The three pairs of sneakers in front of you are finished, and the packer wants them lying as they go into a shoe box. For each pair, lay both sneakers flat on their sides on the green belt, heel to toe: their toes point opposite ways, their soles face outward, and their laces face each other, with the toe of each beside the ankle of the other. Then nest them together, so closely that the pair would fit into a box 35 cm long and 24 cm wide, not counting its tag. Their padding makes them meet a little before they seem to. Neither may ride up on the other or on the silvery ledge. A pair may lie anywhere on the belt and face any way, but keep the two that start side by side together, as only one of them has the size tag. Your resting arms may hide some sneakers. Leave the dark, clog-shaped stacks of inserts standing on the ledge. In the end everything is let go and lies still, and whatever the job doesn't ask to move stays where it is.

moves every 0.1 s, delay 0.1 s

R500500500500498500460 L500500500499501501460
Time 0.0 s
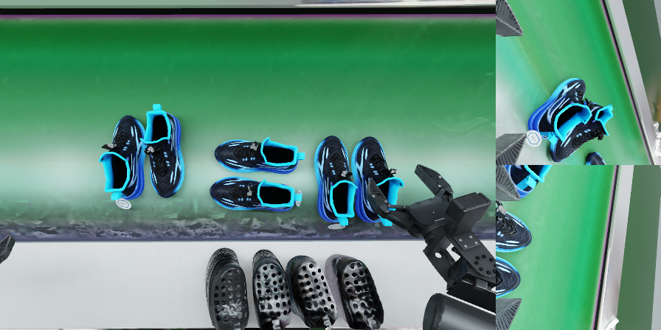C583 R579656270478558578596500527108e576643146 L364656242541559569586500449109e392617131

R500500500500497500460 L500500500498502503460
R502501499499494500460 L500501500496504506460
R501501499499490500464 L501500499495506508466
R505501497499488499480e530485496 L504500500493508511482
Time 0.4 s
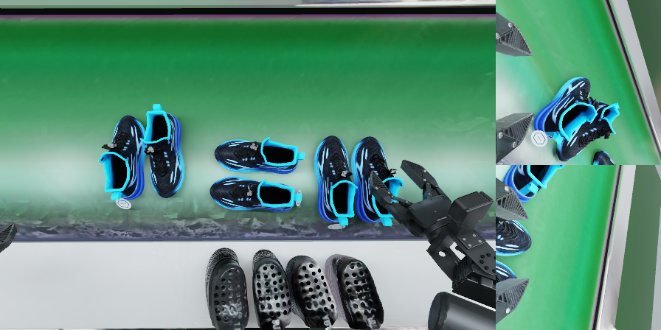C583 R578655270472558576594500534069e579641146 L364656242540564566584503446068e390615132

R506502495498486499489e532482495 L507500501491509514491
R511503491498486498500 L513500503490511515500
R511502490498486499500 L517500504490511515500
R512503487498486499500 L522500506491511515500
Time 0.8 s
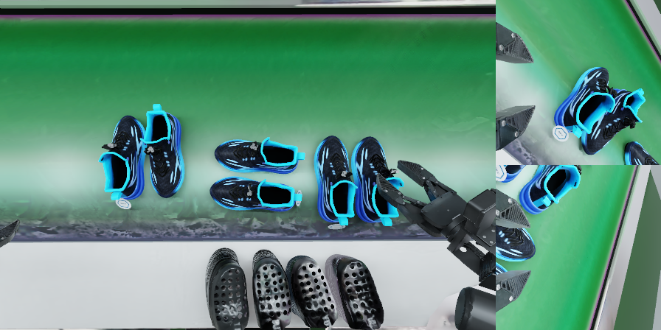C583 R579655268459559570586500551054e589636145 L366656243536577553576509436055e385609133

R514502487498486499500 L525500507491511514500
R514503486498486499500 L527501507490511514500
R514503487499487499500 L527502507490511515500
R513504487498486499500 L528504506490511515500
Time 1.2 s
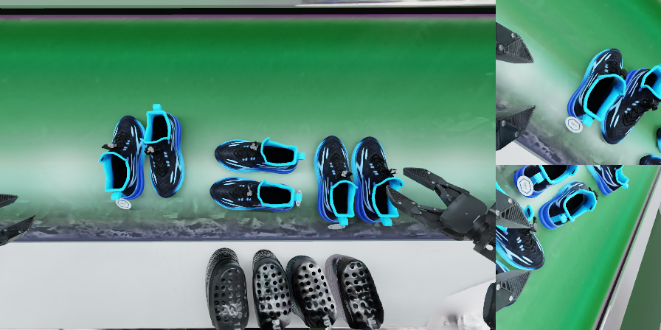C583 R582655262445560558573501569054e597630144 L375656245525589537564514424055e378601138

R513505487498486499500 L528505506490512514500
R513506487499486499500 L528507506490512514500
R513508487498486500500 L528509506490511514500
R512511487498486500500 L528512505490511514500
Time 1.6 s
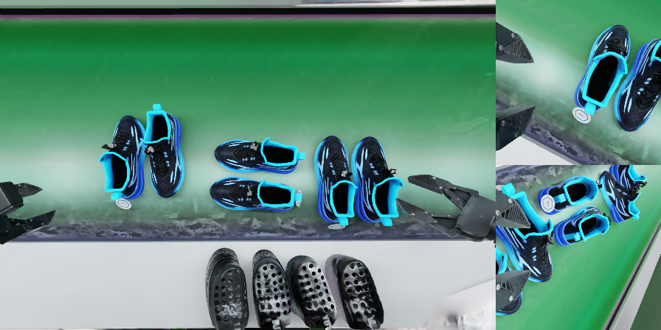C583 R587657256434562542554502584054e604625146 L386658249507598520547514413055e369590156

R511512488498486500500 L527513506490512515500
R511514487498486500500 L527515506490512515500
R511514488499486499500e519483514 L527517506490511515500
R511517488499486500500e521480515 L526519505489511515500
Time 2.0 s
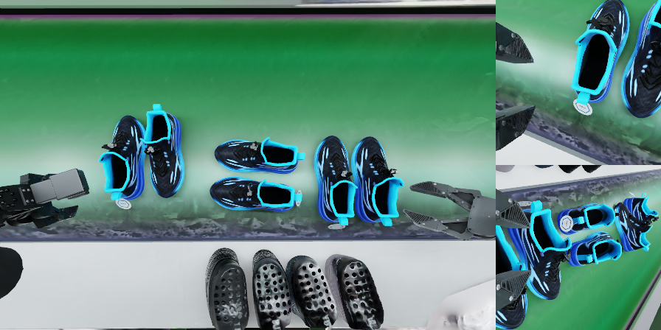C583 R591661251426563526535503594054e610621151 L396663252488599507530510405055e367580182

R512520486497485499500 L525519505489511514500
R507514491497492500500 L515512503494507509500
R505509495499493500500 L512511503495506507500
R506511492500491500500e515482514 L512512504495506508500
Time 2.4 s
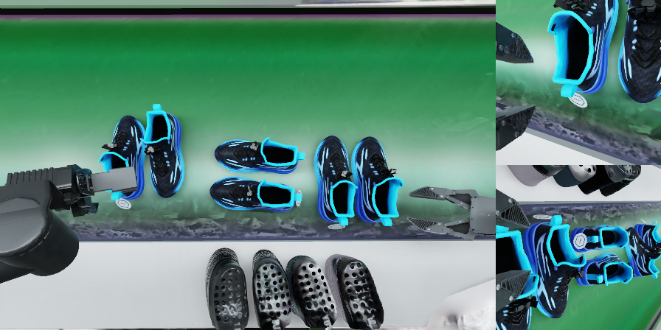C583 R595667246424563512519505598054e615616157 L404669254472596497517502402055e374575208

R507512493499492500500e517477516 L514512503494506508500
R506511492497494499500 L509508501496503505500
R504509493498495499500 L506507501497503505500
R503507496500495500500e507488511 L506507501497503505500
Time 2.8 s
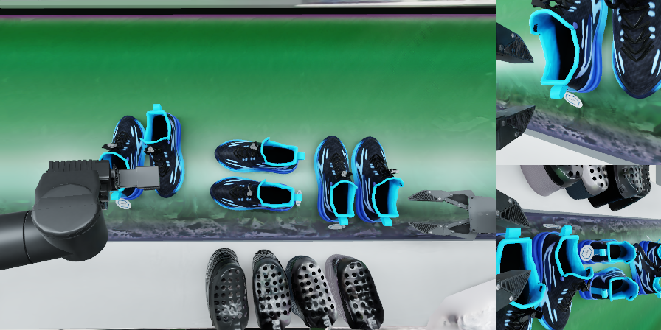C583 R597671243423563503509506599054e620610162 L409673256463593494511498401055e382575221

R504507496500496500500e509485512 L506507501497503504500
R505507494498496499500 L504505500497502503500
R503506495498497499500 L503504500498501503500
R502503499 L503503500
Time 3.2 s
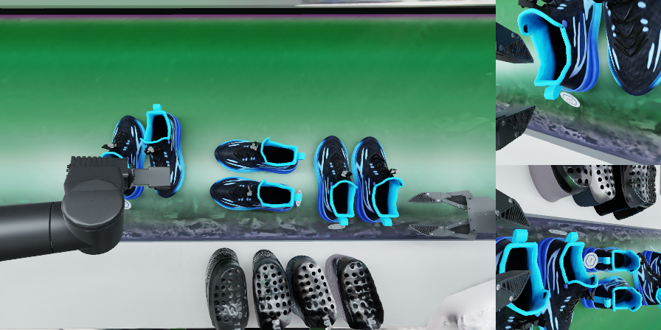C583 R598673242423563499503506600054e622607166 L411675256458591492507495400055e388576226

R502503498500498500500e506489508 L503504500498501502500
R502504497500497500500e507486511 L503504501498501502500
R504506495498497499500 L503504501498502502500
R502505497 L502503499
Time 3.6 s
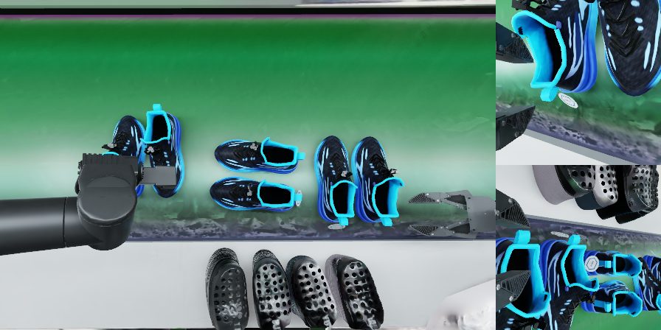C583 R598674241423563496500506600054e623604169 L412676257456589491506493400055e391576229

L501502499
Re502495503
Re502495502
R501501498
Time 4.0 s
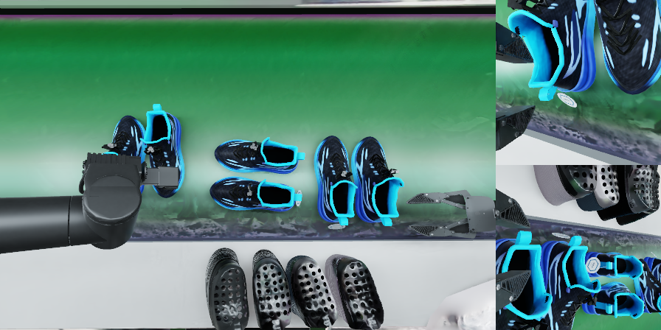C583 R599674241423563495499506600054e623603170 L413676257455589491505492400055e392577230

hold
hold
hold
hold
hold
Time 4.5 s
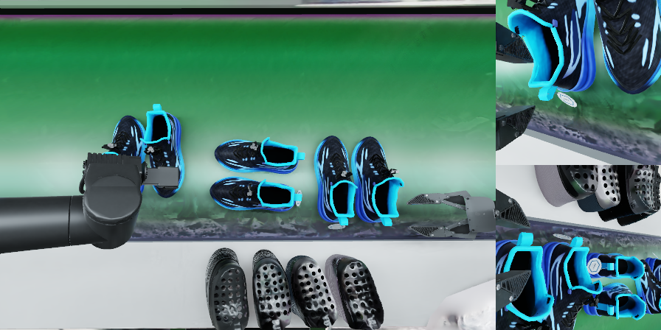C583 R599675241423564495499507600054e624603170 L413677257455589491505492400055e392577230

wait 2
R494507500 L497509499
R487515499 L495518498500499501500
R484519499500501500500 L495522498
R486517499 L496520499
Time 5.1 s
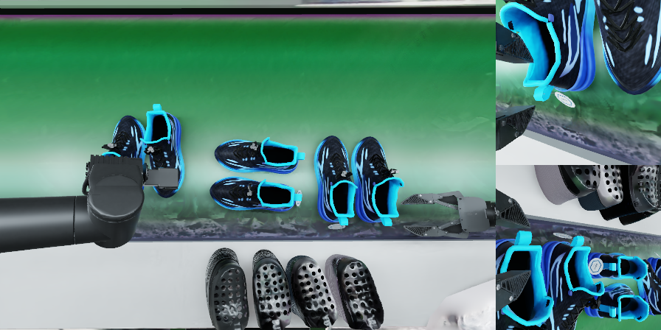C583 R596678241423564496500507600054e623604170 L411681256454588490506492401055e392580230

R489514499 L497517499
R491512500 L497513499
R492509500e499502503 L498510500
R496506500e501499503 L499506501
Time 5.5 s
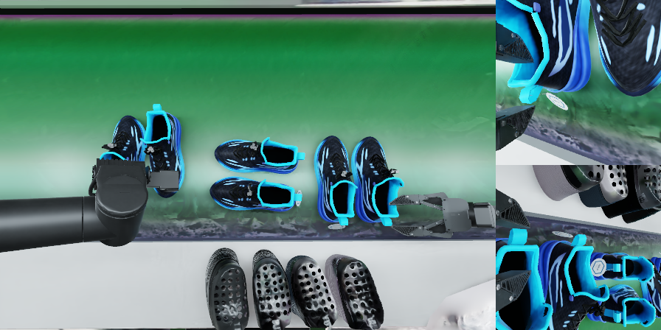C583 R592684240423564496500506600054e622607170 L410687255454588490506492401055e392585230

R498505499 L499505501
R498505501 L499505502
R497505501 L499505501
R497505500 L499504501
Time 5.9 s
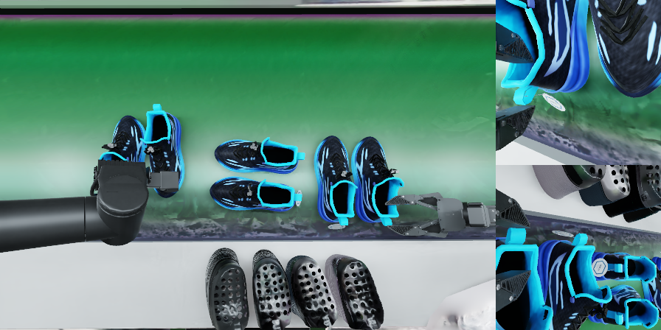C583 R591686240423564496500507600054e622607171 L409690255454588490506491401055e392586230

R497505500 L499504501
R498505500 L499505502
R498504500 L499504502
R499502500501500501460 L500501501500500500460
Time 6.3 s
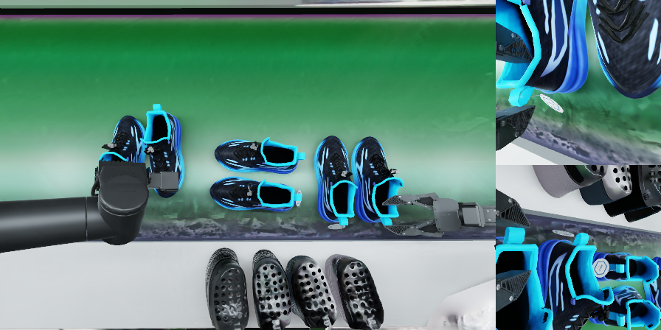C583 R590687240423564496500507600054e621609171 L408692255454588489506491401055e392587229

R500501500501500501460 L501500502500500500460
R500501500500501500460 L501499502500500500460
R500501501500501500472 L500499501501500500473
R500500504500501500483 L500499501501500500482
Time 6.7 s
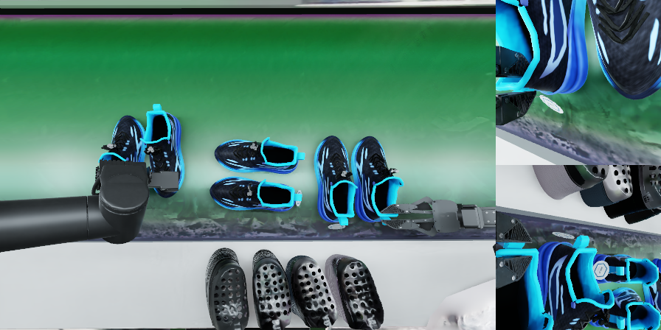C583 R589688239423563495499507600017e621609170 L408692255454588489507491401019e392588229

R500500504500501500484 L500500501500500500483
R500500503501501500484 L500500501500500500483
R500500503
R500500503
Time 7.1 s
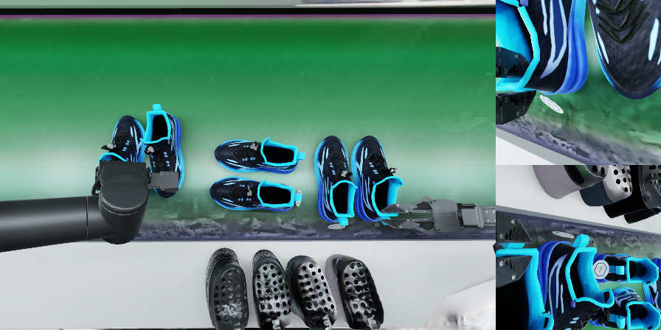C583 R589688239423563495500507600016e621609171 L408692255454588489506491401018e392588229

R500500503
R500500503
R500500503
R500500503
R500500502
R500500503
R501497503 L500497500
R502494504501500499490 L500494499
R508490505502498496490 L499492496500500498490
R512486507503495494490 L497491492500500495490
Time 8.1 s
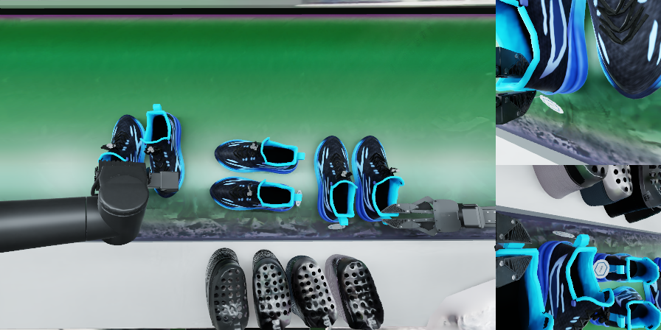C583 R590687240424564495499506600016e622608171 L409690255455589490506492401018e390587228

R519484509505492491490 L496493489501500491490
R524483511507490489490 L495495489501500489490
R529483514510488488490 L497497490501500486490
R532486514510488487490 L498498494502500484490
